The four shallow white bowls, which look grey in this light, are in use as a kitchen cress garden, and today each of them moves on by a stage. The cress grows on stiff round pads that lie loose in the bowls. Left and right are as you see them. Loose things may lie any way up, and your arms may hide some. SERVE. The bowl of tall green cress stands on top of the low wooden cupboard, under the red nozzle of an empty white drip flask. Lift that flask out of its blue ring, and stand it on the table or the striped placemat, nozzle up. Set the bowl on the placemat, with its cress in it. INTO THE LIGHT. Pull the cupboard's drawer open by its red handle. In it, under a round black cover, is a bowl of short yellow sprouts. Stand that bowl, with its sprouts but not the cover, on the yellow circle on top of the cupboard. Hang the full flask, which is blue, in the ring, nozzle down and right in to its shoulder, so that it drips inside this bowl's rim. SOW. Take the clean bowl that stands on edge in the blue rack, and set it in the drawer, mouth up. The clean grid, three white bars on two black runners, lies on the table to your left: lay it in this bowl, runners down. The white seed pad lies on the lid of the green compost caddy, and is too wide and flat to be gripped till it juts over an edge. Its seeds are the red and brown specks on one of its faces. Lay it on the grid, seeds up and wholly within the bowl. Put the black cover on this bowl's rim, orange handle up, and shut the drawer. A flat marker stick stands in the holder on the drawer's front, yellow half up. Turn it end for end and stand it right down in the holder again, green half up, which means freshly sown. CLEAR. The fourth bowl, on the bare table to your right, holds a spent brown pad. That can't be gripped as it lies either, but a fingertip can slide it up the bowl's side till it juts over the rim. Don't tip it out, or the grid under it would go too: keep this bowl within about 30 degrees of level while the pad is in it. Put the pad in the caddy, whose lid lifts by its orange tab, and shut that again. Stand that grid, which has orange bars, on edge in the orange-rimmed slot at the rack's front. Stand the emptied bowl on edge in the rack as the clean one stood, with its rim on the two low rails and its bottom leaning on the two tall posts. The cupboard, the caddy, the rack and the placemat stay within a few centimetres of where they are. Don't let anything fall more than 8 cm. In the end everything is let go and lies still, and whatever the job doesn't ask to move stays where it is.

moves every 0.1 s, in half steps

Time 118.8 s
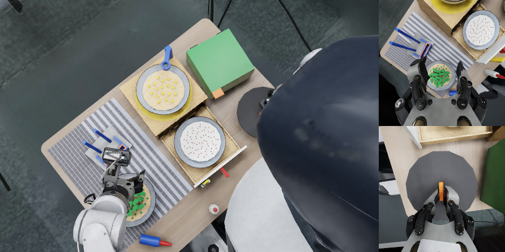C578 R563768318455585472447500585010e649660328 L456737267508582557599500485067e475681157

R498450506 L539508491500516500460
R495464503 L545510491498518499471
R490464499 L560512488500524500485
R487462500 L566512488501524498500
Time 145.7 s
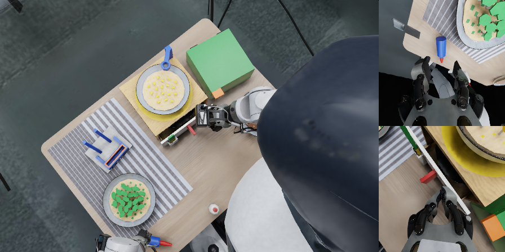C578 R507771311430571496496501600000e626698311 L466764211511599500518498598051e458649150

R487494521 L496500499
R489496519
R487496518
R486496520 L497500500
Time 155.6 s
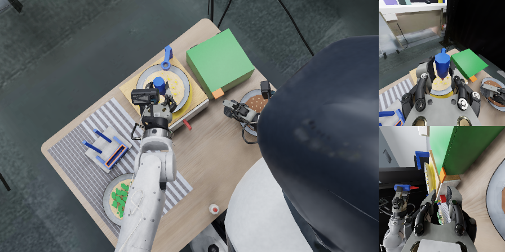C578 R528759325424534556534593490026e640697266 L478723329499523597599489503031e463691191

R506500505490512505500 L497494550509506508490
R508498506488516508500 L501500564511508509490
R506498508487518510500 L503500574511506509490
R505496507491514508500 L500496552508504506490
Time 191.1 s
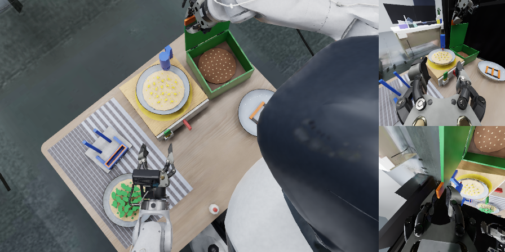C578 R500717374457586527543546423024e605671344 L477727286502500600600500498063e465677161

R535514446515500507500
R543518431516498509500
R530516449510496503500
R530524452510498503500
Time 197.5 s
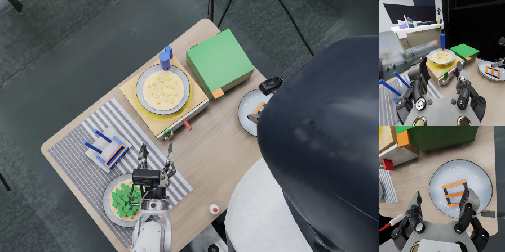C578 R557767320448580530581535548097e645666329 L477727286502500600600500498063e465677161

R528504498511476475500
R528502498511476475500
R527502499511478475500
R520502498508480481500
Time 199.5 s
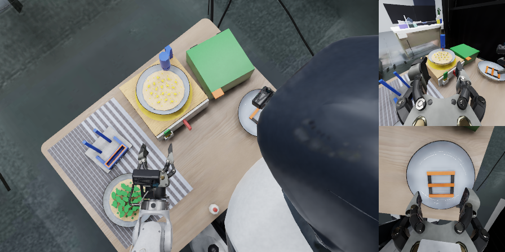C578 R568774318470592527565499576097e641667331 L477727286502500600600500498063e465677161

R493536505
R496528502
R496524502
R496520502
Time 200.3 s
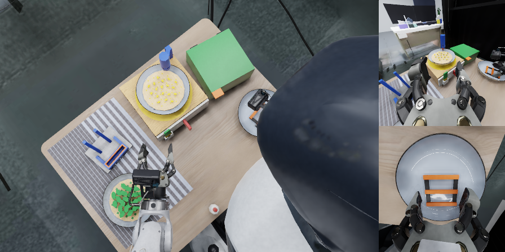C578 R566782319471592527565498576097e638673331 L477727286502500600600500498063e465677161

R499512502
R499506502498500499460
R499502502498500499460
R497500503500500500460e508502494
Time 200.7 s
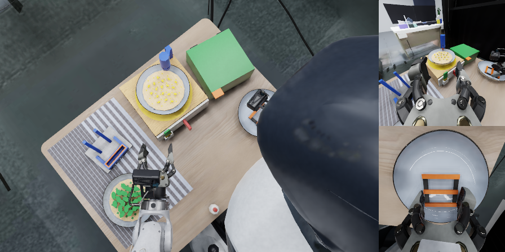C578 R566783319471592527565498576083e637673330 L477727286502500600600500498063e465677161

R499500502502500501460e508502494
R502500501499502502460
R504502501500500500460
R503500503
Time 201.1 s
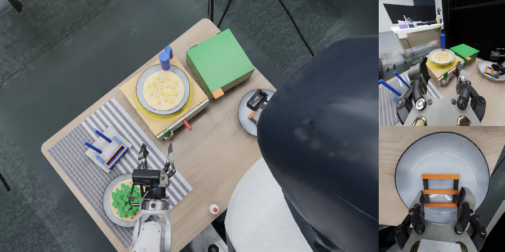C578 R566783319471592527565499576083e638674330 L477727286502500600600500498063e465677161

R503500503
hold
hold
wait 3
R500472500 L523504501506496500540
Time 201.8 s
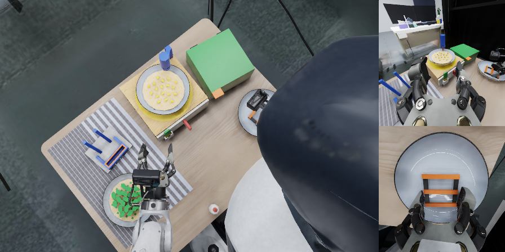C578 R566783319471592527565499576083e638674330 L477727286502500600600500498063e465677161

R497442500497500500490 L543506502511492499540
R492426501 L558512502511490499537
R473432504493494505490 L561514502511488499518
R453440497486488507490 L567514502513488498507
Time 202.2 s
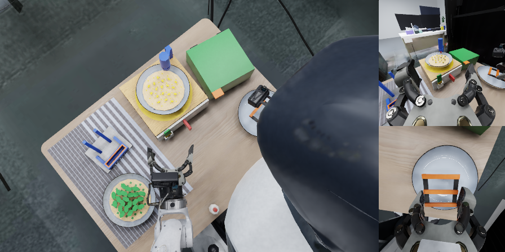C578 R564771317470593521563503578083e641666332 L488728287493490599600501507110e473685162

R455452501489488507490 L557514501510490498500
R446458501487488510490 L528510501504496498500
R437462496481484510490 L507504501
R439464501485486508490
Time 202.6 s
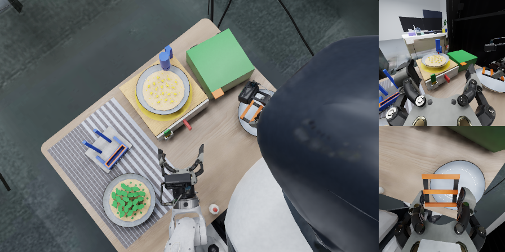C578 R555764315464593507555515582083e641663334 L493729287490487599600500510111e479689164

R439466501485486508490
R431464494479484509490e484510507
R436466501485486508490e485512505
R436466498484486510490
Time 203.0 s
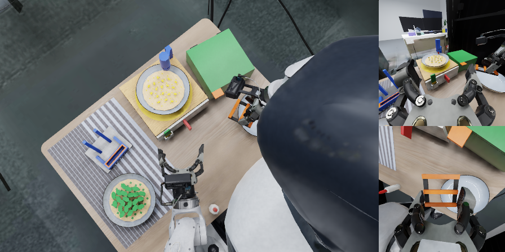C578 R543757314460591490544529585083e637664335 L493729287490487599600500510111e479689164

R435466487479484509490
R438466499484486510490
R437466496484486510490
R433464493479484509490
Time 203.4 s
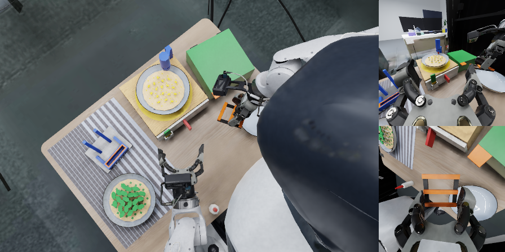C578 R532751311458586472533543584083e632666338 L493729287490487599600500510111e479689164

R436466495484486510490
R434466497484486510490
R434462491479482509490
R436464495485486508490
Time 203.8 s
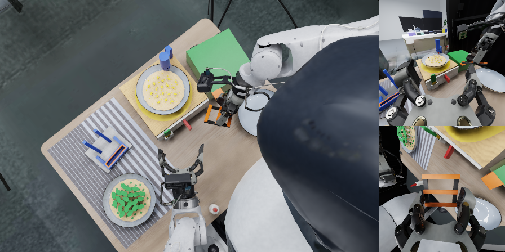C578 R520745309457579457522556580083e622670340 L493729287490487599600500510111e479689164

R434466497485486508490
R433462490479482509490
R436466495482486509490e445526500
R436464492482486509490e440526496
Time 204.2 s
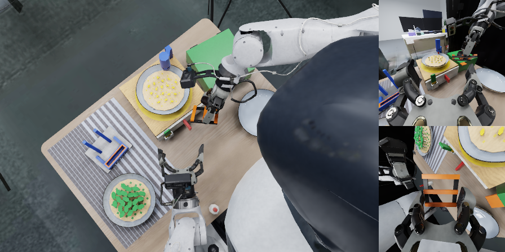C578 R509739308459571442511566574083e611673341 L493729287490487599600500510111e479689164

R434462485478484510490
R438466489481486510490
R443468493485488508490
R447472491486488507490
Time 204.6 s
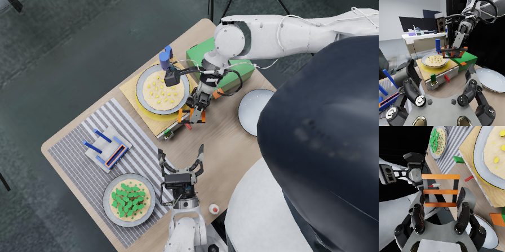C578 R500734306462562431501575566083e601676341 L493729287490487599600500510111e479689164

R451472490486488507490
R460476492488490505490
R474484496493496505490
R480490493496498505490
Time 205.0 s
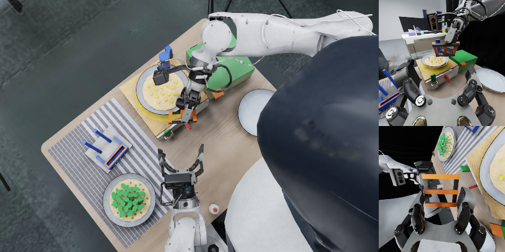C578 R493730304465555424495580560083e591678340 L493729287490487599600500510111e479689164

R483494489495496503490
R488494490496496502490
R492498491
R493500489
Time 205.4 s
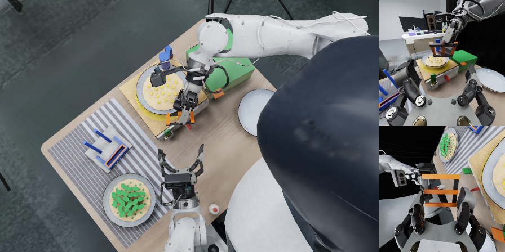C578 R491730303465553423493581559083e589678339 L493729287490487599600500510111e479689164

R496504486
R499506483
R499506483e497496503
R499504486e496494505
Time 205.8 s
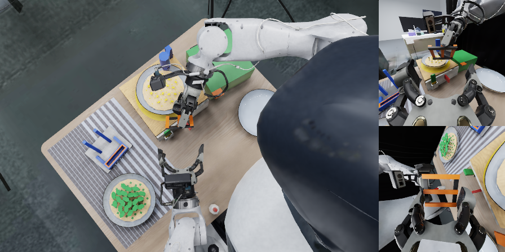C578 R491731300465553423494581558083e589678339 L493729287490487599600500510111e479689164

R501500493
hold
R499496502
R497496500
R497496500
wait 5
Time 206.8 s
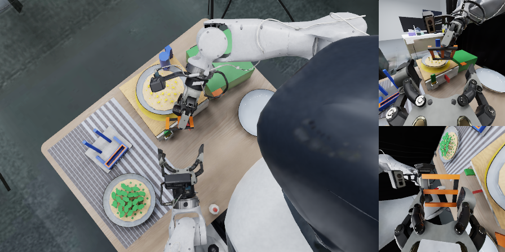C578 R491731300466553423493581558083e589678339 L493729287490487599600500510111e479690164

hold
L499498523
L498496543
L498492548
L499494538503500500500
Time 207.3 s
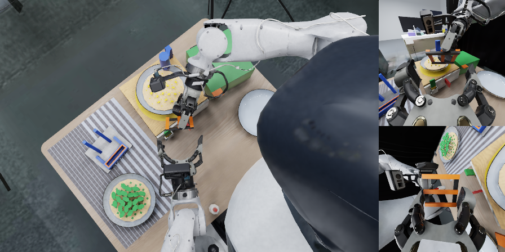C578 R491731300466553423493581558083e589678339 L492729293490487599600500510111e479692167

L501496530
L500498524
L500498518
L500498516
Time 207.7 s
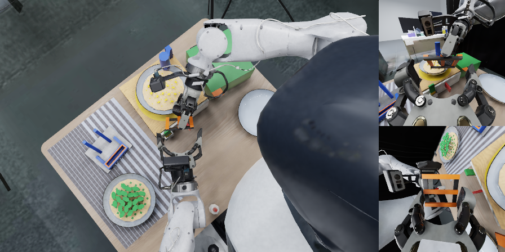C578 R491731300466553422493581558083e589678339 L492728299490486599599499510111e480694171

L500498516
L501498514
L501498514
L501498514
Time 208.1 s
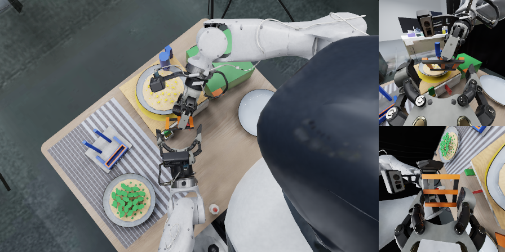C578 R491731299466553422493581558083e589678339 L492728301490486599599499510111e480695172

L502498510500500500460
L503500503500500500460
L503502500500500500460
L503502500500500500460
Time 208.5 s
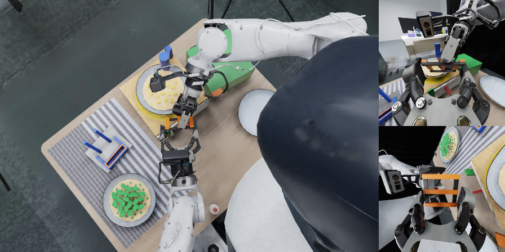C578 R491731300466553422493581558083e589678339 L492727302490486598599499510084e480695173

L503502500500500500460
L503500500500500500460
hold
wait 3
R500500500500500500527
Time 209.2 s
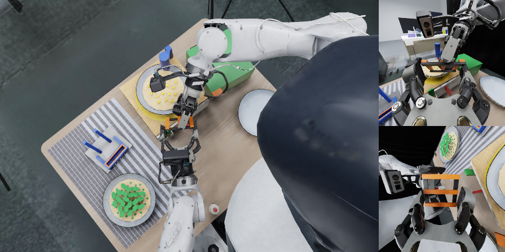C578 R491731300466553422493581558084e589678339 L492727302490486598599500510084e480695173

R500500500500500500527
R500500500500500500523
R502502501500500500506
hold
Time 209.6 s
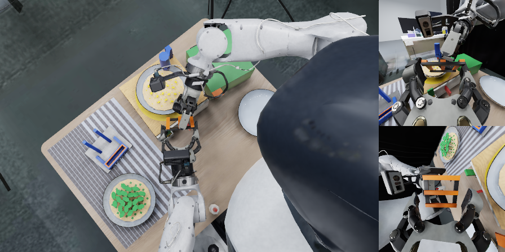C578 R491731300465553422493581558108e589678339 L492727302490486599599500510084e480695173

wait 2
R512486523
R524470546
R526460565
R516476543
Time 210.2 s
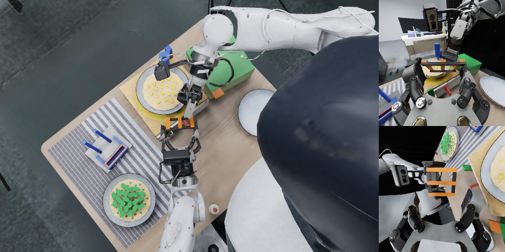C578 R495726307466552422493581558108e593675341 L492727302490486598599500510084e480695173

R522488532501506498460 L471512491493490496490
R538494530501508496460 L445522482485480493490
R538496532501508496460 L446520480485480493490
R549510523502514494460 L452518483487482494490
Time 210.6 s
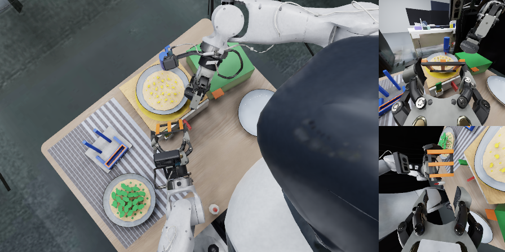C578 R500724312463553424496581559066e598673343 L484730300479494598598497521084e480694171

R564520515502520491461 L446520483485480493490
R575528514502520488476e587482500 L445520482485480493490
R575528514502520488491 L446518483485480493490
R576530512503520487500 L445518482485480493490
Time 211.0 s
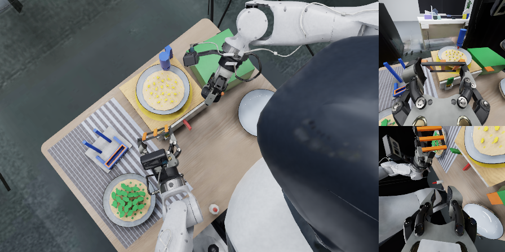C578 R513729315455557431511580559028e615670343 L472735296464508593593494537084e480693168

R579532509503522487500 L445518482485480493490
R553522506501514493500 L465510489493488496490e509500492
R553522506499512492500 L467510490493488496490e511502493
R562524508502518491500 L456518484487482494490
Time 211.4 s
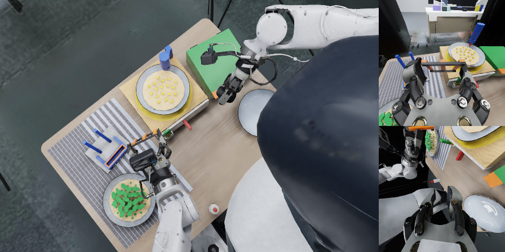C578 R523733317451560437522578558028e626666340 L463739293454517587588494547084e481693167

R576530510503522487500 L445518482485480493490
R554520504501514490500 L467510490493488496490
R553520506501514490500 L464510490493488496490
R562524508502518491500 L454516487487482494490
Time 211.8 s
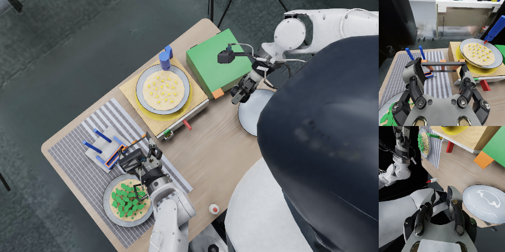C578 R534737319447564445533576556028e636661337 L454743290445526580582495558084e481693167

R579532509502520488500 L442516485485480493490
R554520504501512490500 L465504494493488496490e513508503
R551518504501514490500 L465506494494488498490e517510504
R560522507502518491500 L459516486490484494490
